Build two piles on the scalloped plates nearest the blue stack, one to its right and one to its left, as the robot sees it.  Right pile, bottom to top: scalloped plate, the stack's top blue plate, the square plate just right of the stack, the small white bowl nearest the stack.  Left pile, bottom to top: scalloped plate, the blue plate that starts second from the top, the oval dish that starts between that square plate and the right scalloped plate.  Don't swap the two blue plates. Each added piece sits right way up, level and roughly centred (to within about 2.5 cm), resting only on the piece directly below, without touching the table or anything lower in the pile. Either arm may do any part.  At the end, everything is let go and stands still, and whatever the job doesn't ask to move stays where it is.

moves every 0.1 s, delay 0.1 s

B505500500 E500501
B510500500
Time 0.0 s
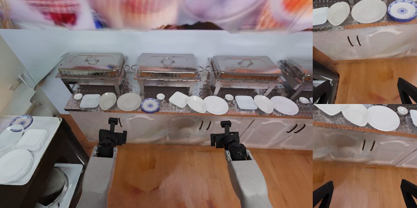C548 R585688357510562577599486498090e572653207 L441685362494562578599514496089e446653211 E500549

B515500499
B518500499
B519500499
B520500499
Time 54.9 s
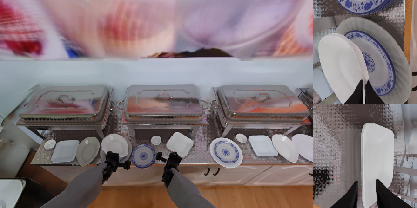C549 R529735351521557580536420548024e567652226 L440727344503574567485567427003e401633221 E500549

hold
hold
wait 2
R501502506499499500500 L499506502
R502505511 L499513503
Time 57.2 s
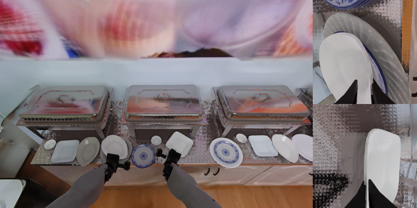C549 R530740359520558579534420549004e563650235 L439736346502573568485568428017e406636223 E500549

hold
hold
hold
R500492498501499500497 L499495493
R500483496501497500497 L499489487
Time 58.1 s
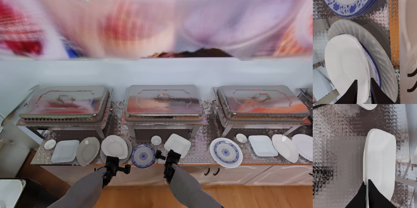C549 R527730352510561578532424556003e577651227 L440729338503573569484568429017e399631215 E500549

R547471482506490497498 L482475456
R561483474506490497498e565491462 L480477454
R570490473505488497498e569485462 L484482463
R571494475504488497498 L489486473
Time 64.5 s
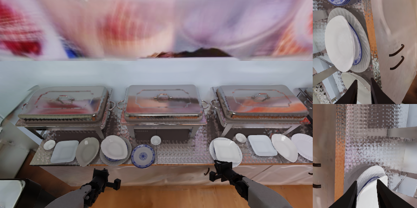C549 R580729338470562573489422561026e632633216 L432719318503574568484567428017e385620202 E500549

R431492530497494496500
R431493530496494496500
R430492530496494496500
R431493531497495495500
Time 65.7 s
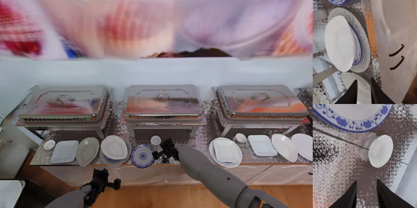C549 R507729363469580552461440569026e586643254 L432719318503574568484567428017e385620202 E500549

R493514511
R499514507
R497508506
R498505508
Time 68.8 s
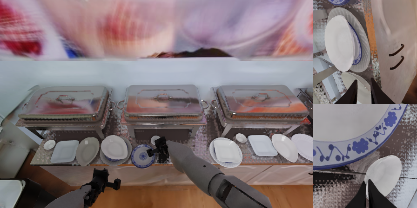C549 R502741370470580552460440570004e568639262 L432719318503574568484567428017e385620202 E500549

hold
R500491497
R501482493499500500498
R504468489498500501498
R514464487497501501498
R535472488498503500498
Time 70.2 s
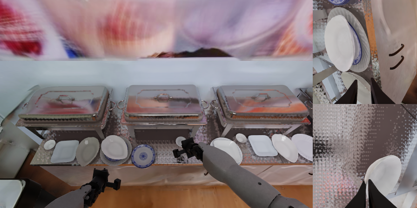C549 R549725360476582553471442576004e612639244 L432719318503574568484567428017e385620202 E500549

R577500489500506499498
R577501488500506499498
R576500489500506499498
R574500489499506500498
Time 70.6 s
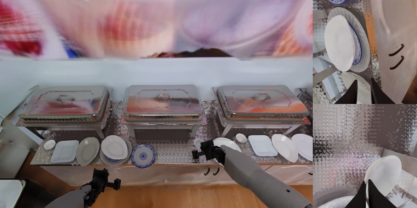C549 R580725356481582554478443579004e627633236 L432719318503574568484567428017e385620202 E500549

R573500489500506500498
R564502491500504499498
R556507490499503499498
R547511492
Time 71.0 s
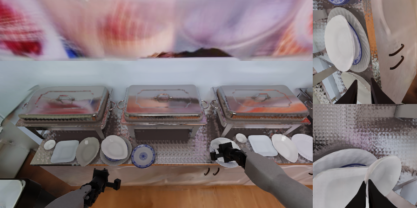C549 R603726353484582555481443580004e634629232 L432719318503574568484567428017e385620202 E500549

R542513494
R533512495
R525510496
R514504498
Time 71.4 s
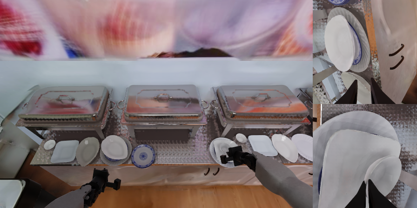C549 R612731351484582554482443580004e636628231 L432719318503574568484567428017e385620202 E500549

R507500500
R503497501
R503497502
R503497502
R503497501
R503497501
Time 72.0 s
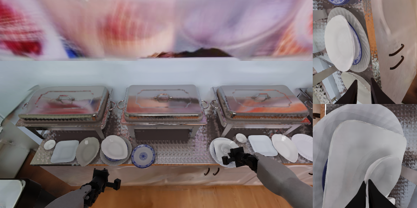C549 R613732351484582555482443580004e636628231 L432719318503574568484567428017e385620202 E500549

R502499501
hold
hold
hold
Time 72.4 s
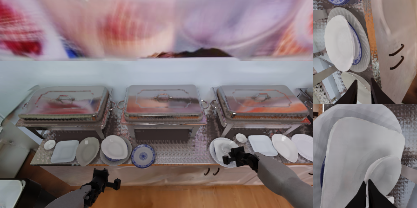C549 R614731351484582555482443580004e636628231 L432719318503574568484567428017e385620202 E500549

hold
R501506500
R503512499
R505515499
R500513500
R496510500
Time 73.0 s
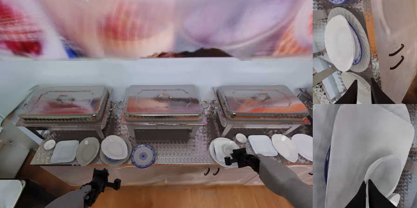C549 R618736351485582555483443581004e635629231 L432719318503574568484567428017e385620202 E500549

R496507500
R498504500500500499518
R500503500499500499518
R500501500500500499515
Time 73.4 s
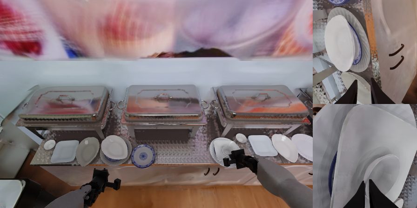C549 R617737351485582555483443580019e634630232 L432719318503574568484567428017e385620202 E500549

R499501501
R498502499
R498502499
R499502499
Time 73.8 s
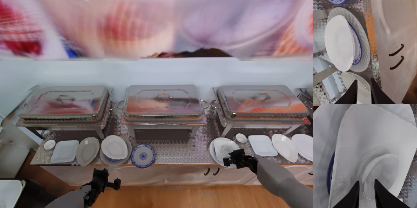C549 R617737351485582555483443580020e634630232 L432719318503574568484567428017e385620202 E500549

hold
hold
R502493495
R503487490
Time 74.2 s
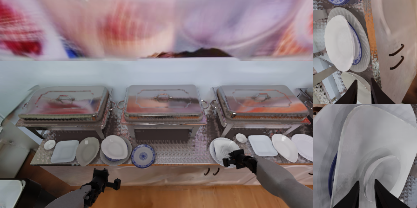C549 R616737351485582555483443580020e635629231 L432719318503574568484567428017e385620202 E500549

R504483483
R513483478
R521479469
R522477461
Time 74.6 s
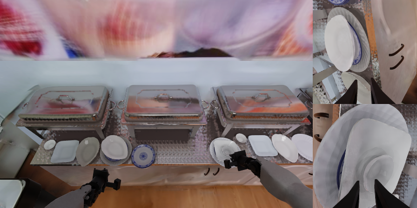C549 R617730344485581556483442580020e642624224 L432719318503574568484567428017e385620202 E500549

R522475456
R524476454
R519481464
R514486473
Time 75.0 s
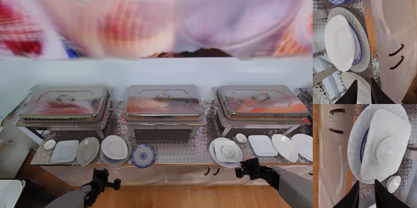C549 R624721328485582555482443580020e653614214 L432719318503574568484567428017e385620202 E500549

R508492487
R501495496
R499499499
hold
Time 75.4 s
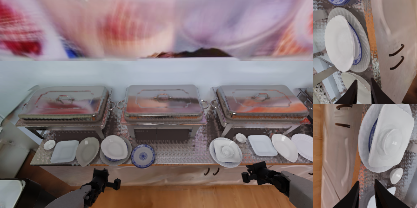C549 R627719326486582555481443580020e657609211 L432719318503574568484567428017e385620202 E500549

hold
hold
hold
hold
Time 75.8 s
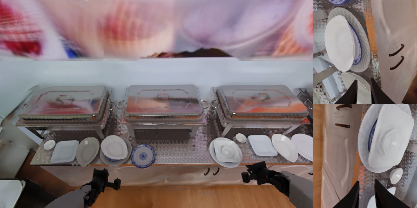C549 R627719326486582555482443580020e657609211 L432719318503574568484567428017e385620202 E500549

hold
hold
hold
hold
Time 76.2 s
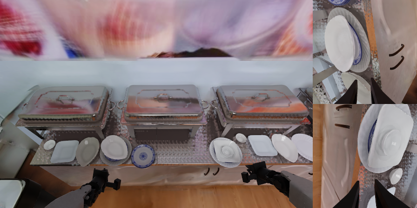C549 R627719326485582555482443580020e657609211 L432719318503574568484567428017e385620202 E500549

hold
hold
hold
hold
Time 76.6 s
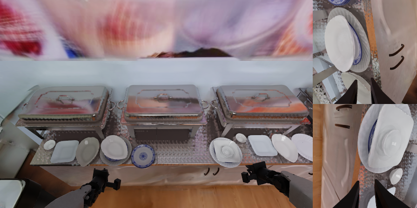C549 R627719326485582555482443580020e657609211 L432719318503574568484567428017e385620202 E500549

done
